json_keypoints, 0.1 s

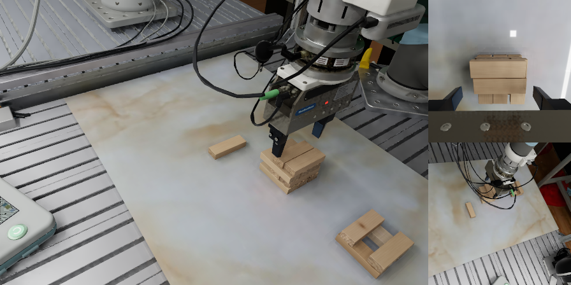R 467 50 80, 0 0 -100, 100 0 0, 93. Camera 836 300 443, -46 -59 -67, -82 57 6
{"arm": {"points": [466.5, 50.6, 200.1, 410.5, 50.7, 79.9, 523.1, 50.3, 80.2]}}

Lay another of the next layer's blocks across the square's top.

{"arm": {"points": [467.2, 51.2, 183.1, 410.8, 51.4, 63.1, 523.7, 50.9, 63.1]}}
